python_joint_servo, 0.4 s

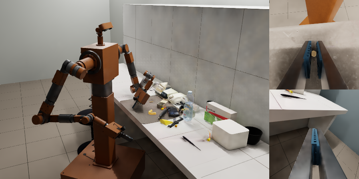R joints 68 -70 -83 -119 12 30 -8, 380 -398 45, 93 -2 -37, 9 -95 29, 0. L joints -104 -85 138 -121 -55 116 64, 224 114 18, -44 -36 -83, -63 78 -1, 7. Camera 851 -1619 849, -32 88 -34, 94 34 0
right.servo_j([1.189, -1.230, -1.448, -2.084, 0.208, 0.520, -0.148])
right.gripper.move(0.000)
left.servo_j([-1.817, -1.486, 2.413, -2.112, -0.962, 2.020, 1.116])
left.gripper.move(0.007)

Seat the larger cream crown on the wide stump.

left.servo_j([-1.837, -1.493, 2.404, -2.141, -0.995, 2.049, 1.074])
left.gripper.move(0.001)
